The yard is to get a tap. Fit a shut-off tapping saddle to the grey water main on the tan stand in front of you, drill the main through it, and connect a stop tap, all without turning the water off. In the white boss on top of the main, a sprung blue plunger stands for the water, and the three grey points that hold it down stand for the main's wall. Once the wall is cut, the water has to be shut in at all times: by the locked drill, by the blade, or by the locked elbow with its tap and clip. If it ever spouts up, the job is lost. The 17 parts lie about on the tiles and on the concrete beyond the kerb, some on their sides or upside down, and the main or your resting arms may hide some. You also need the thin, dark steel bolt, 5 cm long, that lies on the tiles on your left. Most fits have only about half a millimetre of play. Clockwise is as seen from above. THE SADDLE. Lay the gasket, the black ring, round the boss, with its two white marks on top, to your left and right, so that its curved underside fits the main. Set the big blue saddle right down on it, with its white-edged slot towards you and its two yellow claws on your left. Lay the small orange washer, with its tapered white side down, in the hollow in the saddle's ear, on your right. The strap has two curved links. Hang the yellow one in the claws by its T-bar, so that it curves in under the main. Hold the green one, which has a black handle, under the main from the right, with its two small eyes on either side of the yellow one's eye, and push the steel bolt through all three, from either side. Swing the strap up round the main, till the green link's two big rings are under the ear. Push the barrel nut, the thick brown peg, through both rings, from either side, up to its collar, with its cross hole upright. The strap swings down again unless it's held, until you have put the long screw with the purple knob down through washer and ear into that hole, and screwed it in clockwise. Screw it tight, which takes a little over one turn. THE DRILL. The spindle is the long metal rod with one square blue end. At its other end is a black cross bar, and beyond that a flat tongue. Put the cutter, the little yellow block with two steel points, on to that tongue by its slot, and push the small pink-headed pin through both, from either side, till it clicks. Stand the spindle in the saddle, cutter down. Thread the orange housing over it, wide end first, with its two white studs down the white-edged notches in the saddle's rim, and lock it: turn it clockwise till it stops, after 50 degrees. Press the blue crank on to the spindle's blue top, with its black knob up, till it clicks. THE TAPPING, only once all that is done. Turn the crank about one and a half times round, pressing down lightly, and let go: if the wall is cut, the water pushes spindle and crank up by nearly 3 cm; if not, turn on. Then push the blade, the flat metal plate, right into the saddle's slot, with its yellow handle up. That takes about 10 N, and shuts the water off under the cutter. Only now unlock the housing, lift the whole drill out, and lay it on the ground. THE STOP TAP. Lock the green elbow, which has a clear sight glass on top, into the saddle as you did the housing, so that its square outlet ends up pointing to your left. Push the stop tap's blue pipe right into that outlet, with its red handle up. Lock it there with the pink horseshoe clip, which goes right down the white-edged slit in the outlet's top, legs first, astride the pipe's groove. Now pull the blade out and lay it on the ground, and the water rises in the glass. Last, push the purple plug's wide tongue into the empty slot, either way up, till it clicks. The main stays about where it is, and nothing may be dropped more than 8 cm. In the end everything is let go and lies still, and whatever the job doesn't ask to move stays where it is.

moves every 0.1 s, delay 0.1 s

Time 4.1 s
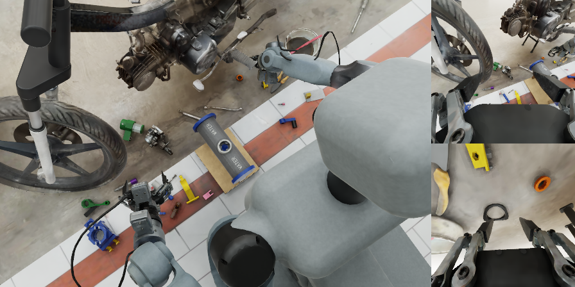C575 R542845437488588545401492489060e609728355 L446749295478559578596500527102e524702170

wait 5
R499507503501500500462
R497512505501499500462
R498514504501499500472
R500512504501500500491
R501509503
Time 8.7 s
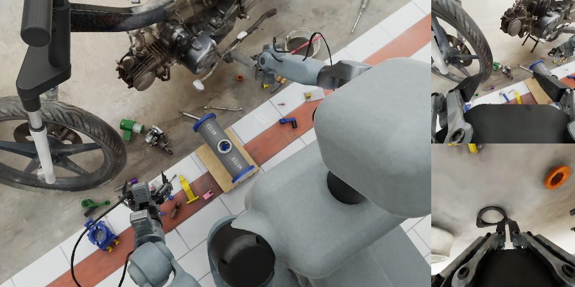C575 R540852441487587547401491488008e600728355 L448748297481557580597500523100e522702170

R501468493501499500493 L551478531512533500490
R498464489500498501493 L553479530513534500500
R501468478499495500493 L554479530513534500500
R507472473498493499493 L554480529513534500500
R511476468497492499493 L554479527513534500500
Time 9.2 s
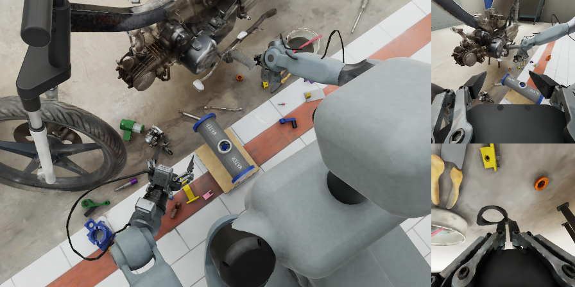C575 R545839434488589545401494485007e617726355 L475735313533537587593502464088e498703171

R512476470497492499493 L554479526513534500500
R511474469496493500493 L549481523512530500500
R509471467496494502493 L544482520510527500500
R501461462492497508493 L524490512505515500500
R494453456488501514493 L506497505502504500500
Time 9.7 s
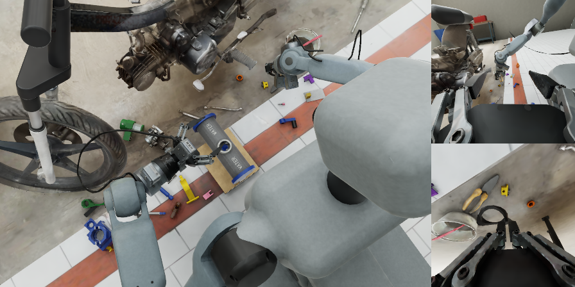C575 R552827417483592534404491475007e637719353 L500725324573521564563513424088e468711187

R489447460487502516494
R489447460486502516494 Le495495499
R488446462486502516494 Le495495499
R488446463486502515494
R486446464485503514494
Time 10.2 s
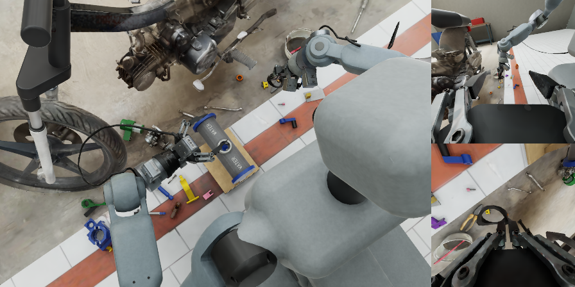C575 R548803394459590510409460487007e656705349 L501725325575520563562514423088e465710189

R485446465485503514494
R483447466485502514494
R482448467484502513494
R480448468483503512494
R479449468483503512494e508479503
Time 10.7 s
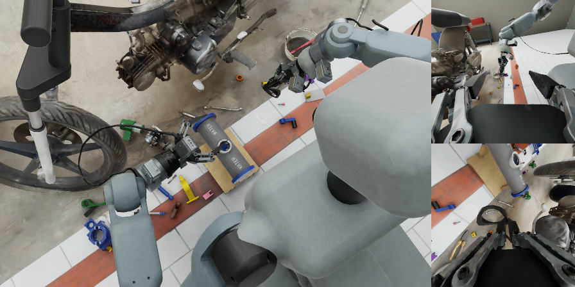C575 R540776374437577486422438508007e665693348 L501725325575520563562514423088e465710189

R477450468483503511494e505483503
R476451468482503511494
R472451468482504510494
R471453469482504510494
R468454467481504509494
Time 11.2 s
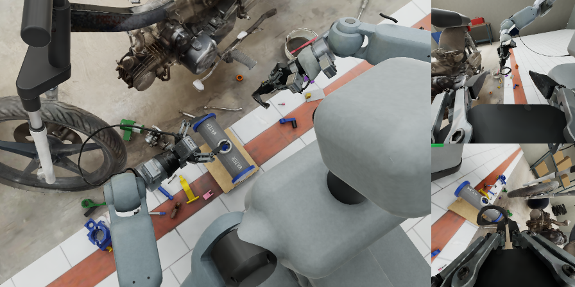C575 R527751357422554468437432537007e666688348 L501725325575520563562514423088e465710189

R466456468480504509494
R464458467480504508494e488531495
R464462468480504507494e484536493
R465466470481503506494
R468472474483503505494
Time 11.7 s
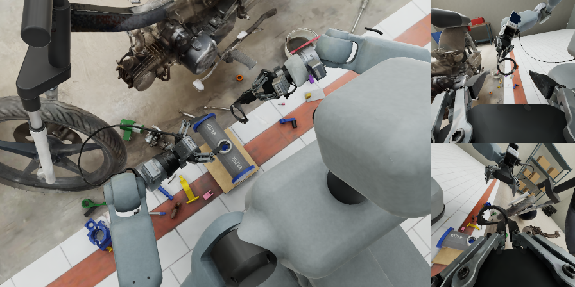C575 R509730340414529459450444566007e662699346 L501725325575520563562514423088e465710189

R481484485491502503494
R494494494
hold
hold
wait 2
L506501505499500501500
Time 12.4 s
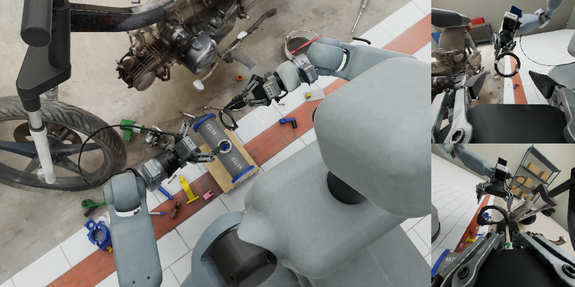C575 R503724335412521458453450573007e658706345 L501725325575520563562514423088e465710189

L510501509498500502500
L512499508499501503500
L510499507
L507499504
L506499504
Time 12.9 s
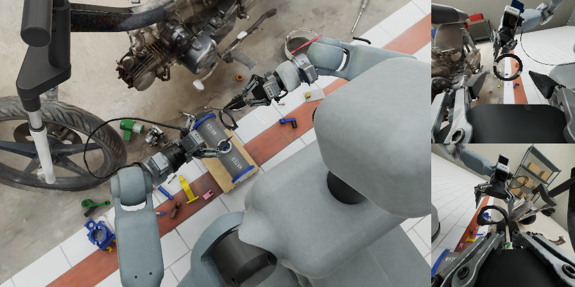C575 R503724335412521458453450573007e658706345 L505726328574524563561514422088e463711191

L506500504500500501500
L506500504
L506499504
L504499504
L504499503500500500492
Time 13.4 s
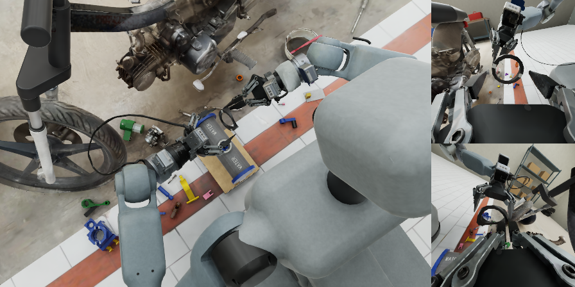C575 R503724335412521458453450573007e658706345 L507727329574525563561514422088e463712193

L503499503500500500492
L502499502500500500460
L501499501500500500460
L501499501501500500460
L501499501501500500460
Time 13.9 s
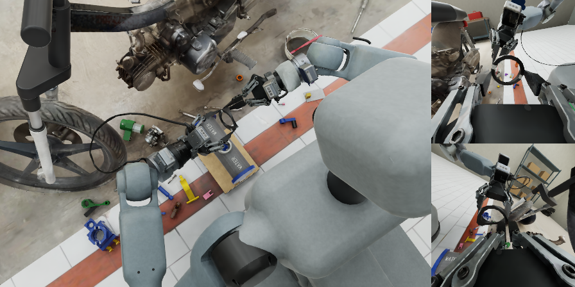C575 R503724335412521458453450573007e658706345 L508727330574525563561514422067e463712194

L501499501500500500460
L501498501500500500460
hold
hold
hold
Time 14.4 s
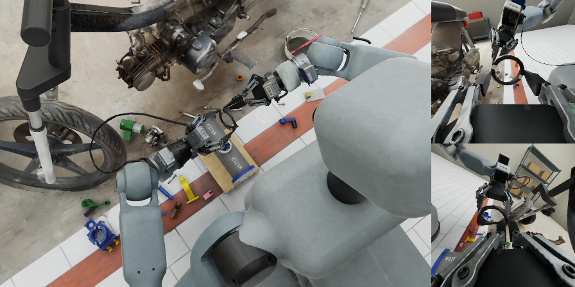C575 R503724335412521458454450573007e658706345 L508727330574525563561514422067e463713194

hold
hold
R500500500500500500514
R500500500500500500513
R500500499500500500510
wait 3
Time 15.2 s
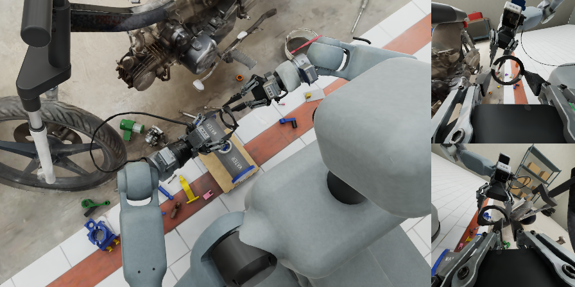C575 R503724335412521458453450573018e659705345 L508726330574525563561514422067e461713196

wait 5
R511498506 L501516499497508512490
R521495511 L503532499495516524490
R528499515498500499500 L501540500494521529490
R529500516497501499500 L503545497493522528490
R532527514493502493540 L503543498495521527490
R533546511488502490540 L503543499496521526490
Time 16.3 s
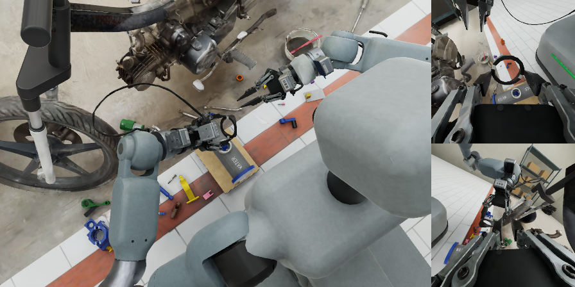C575 R515725339412522457452454575025e666694345 L509745329570562536526525407067e447712214

R534555509486503489540e508495490 L503546498496522526490e479496556
R535556509487505489540e508496489 L502548498496522527490e481493557
R534552508489507490540 L499552496496522528490
R534551507489507490527 L501553497497522527490
R531546505489507490512 L499550498497519524490
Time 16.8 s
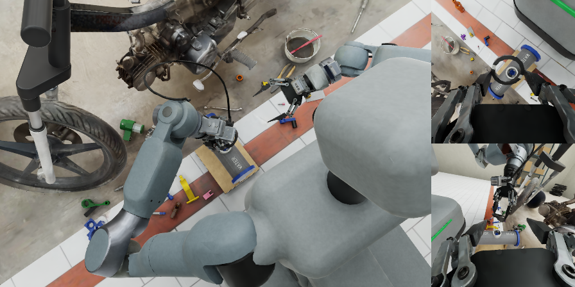C575 R532750343413528458452480585094e670689341 L508771328539592508477519404067e440713241

R529542505490506490500 L499545499497516521490e499494547
R527539505491506491500 L495544500498515521490e498489548
R527540505491506491500e503505491 L494543500498514521490
R517525502494504494500e502505492 L496526499499508512490
R505508502498502498500 L498509498499503503490
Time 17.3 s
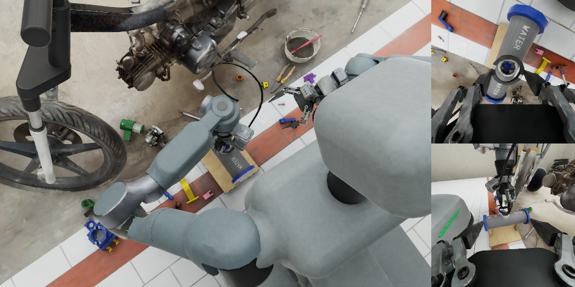C575 R545770345414535462459501591101e672688339 L507793328504600499448501414067e442713263

R500499503 L496500501
R499499502 L497500501
L498500501
L498500500
L498500500
L498500500
L498500500
L498500500
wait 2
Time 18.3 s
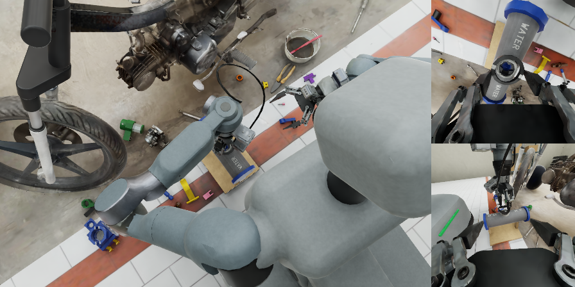C575 R545771345414535462461502592101e672689338 L506794328503600498447500415067e442712265

hold
L499502501501500501490
L498504502501499502490
L499505500e494488511
L500506500500500501490e492484514
L496505502501501503490
L497505500
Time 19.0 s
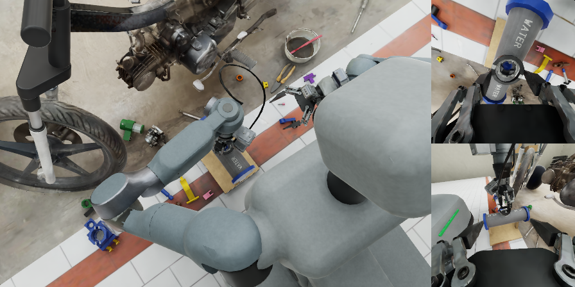C575 R545771345414535462461502592101e672689338 L505796328500600500448500415067e440709267

L500503500e497491507
Le496491507
hold
hold
hold
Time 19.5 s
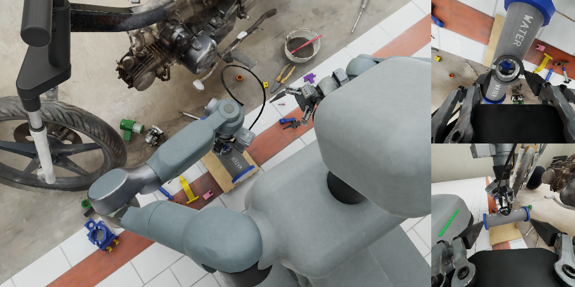C575 R545771345414535462461502592101e672689338 L505797328499600500448500415067e439706270

hold
L502502500
L502505500
L501506499e496489509
L501507499e495485511
L500505499
L500505499
L501505499
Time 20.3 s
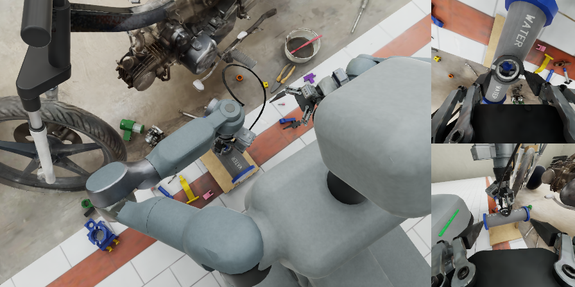C575 R545771345414535462461502592101e672689338 L505798329499600500448500415067e438702273

L501504499
L501504499
L501504499
L501504499
L501504499
L501504499
L501504499
L501504499
L501504499
L501504499
L500504500
L500503501
L501503500
L502503499e497487511
L501503498e495483512
L500503498
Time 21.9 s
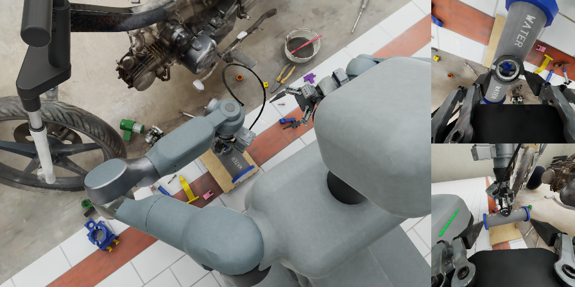C575 R545771345414535462461502592101e672689338 L505798329499600500448500414067e437700274

L499503499
L498501501
L499500501e498489508
L500500502e498487511
L499500502
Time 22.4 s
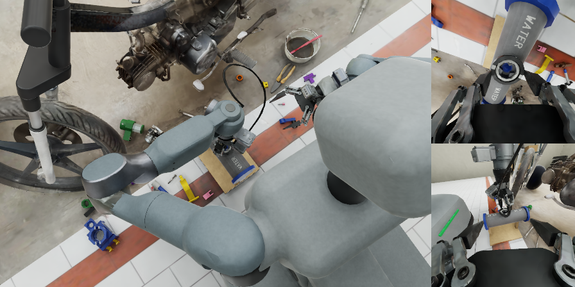C575 R545771345414535462461502592101e672689338 L505799328500600500448500415067e437697277

L500501500
hold
Le499495502
Le499495502
hold
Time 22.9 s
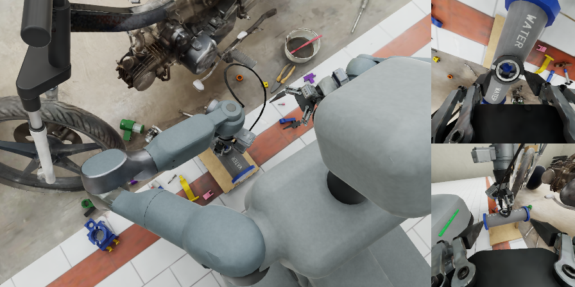C575 R545771345414535462461502592101e672689338 L505799328499600500448500415067e436695279

L500501500
L500503500
L500504500
L500505500
L500505500e500496504
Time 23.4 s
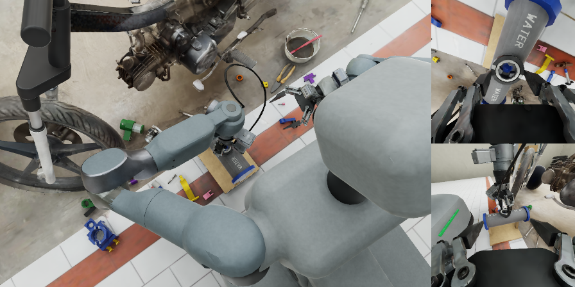C575 R545771345414535462461502592101e672689338 L505800328499600500448500415067e437694279

L500505500e500495505
L499502501
hold
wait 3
L500500500
L500500500500500500514
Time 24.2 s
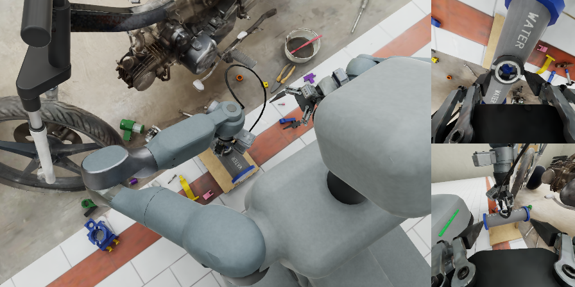C575 R545771345414535462461502592101e672689338 L505801328499600500448500415067e437693281

L500500500500500500513
L500500500500500500511
hold
hold
hold
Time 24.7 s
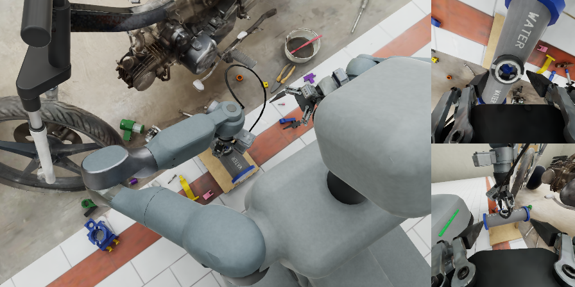C575 R545771345414535462461502592101e672689338 L505801328499600500448500415078e436693280

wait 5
L498487499500499500500
L495475497500498499500
L481480491499494497507
L467491484497490496507
L458498478496487496506
L457499478497486496500
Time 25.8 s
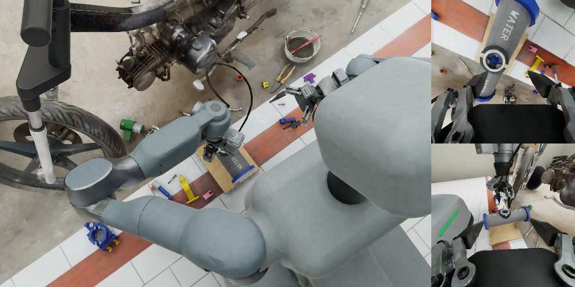C575 R545771345414535462461502592101e672689338 L496795323504600497457499410084e430688269

L452501474497484496500
L449503472496483496500
L445506470496482496500
L442508470496482497500
L439510467496481498500
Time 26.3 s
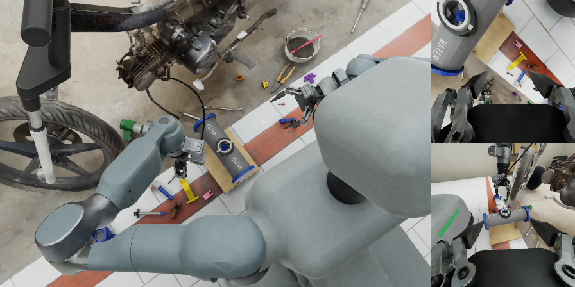C575 R545771345414535462461502592101e672689338 L472796308513599492484495402085e425681244

L440511468497481498500
L440514466497480499500e505495459
L440516466497480500500e507498465
L442517465497480500500
L441518464498480501500
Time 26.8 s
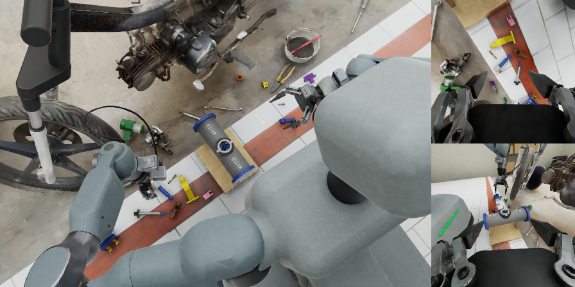C575 R545771345414535462461502592101e672689338 L443802292519598493517490402085e426676224

L441519462498481503500
L442520459497481504500
L445521459498481504500
L446522456498481505500
L449522454498483506500e506505488
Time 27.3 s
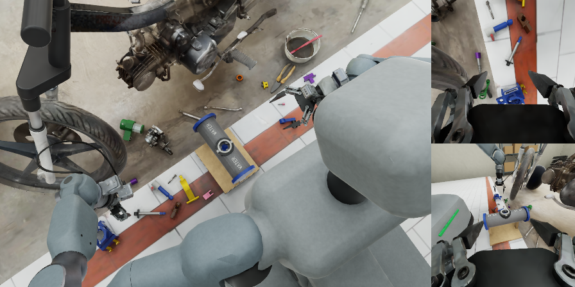C575 R545771345414535462461502592101e672689338 L416812275517599497549489413085e428675217

L452522455498484506500e506508489
L458519460499485507500
L462518463499487507500
L469516466499489506500
L471515467499489506500
